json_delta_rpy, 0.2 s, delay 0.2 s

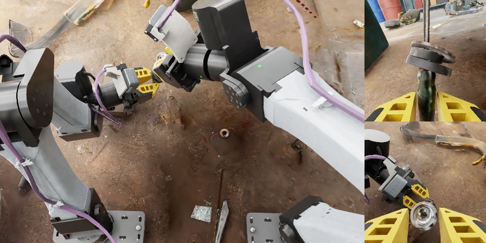R 301 54 226, 45 69 -56, 86 -52 5, 27. L 333 101 83, 40 -91 -11, -91 -38 -20, 17. Camera -5 -12 683, 36 6 -93, 2 -100 -6

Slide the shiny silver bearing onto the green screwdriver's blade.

{"right": {"position": {"x": 0.7, "y": 0.1, "z": 0.8}, "rotation": {"roll": 0.2, "pitch": -0.2, "yaw": 0.0}, "grip": 0.23}, "left": {"position": {"x": -0.1, "y": 0.2, "z": 0.9}, "grip": 0.00}}
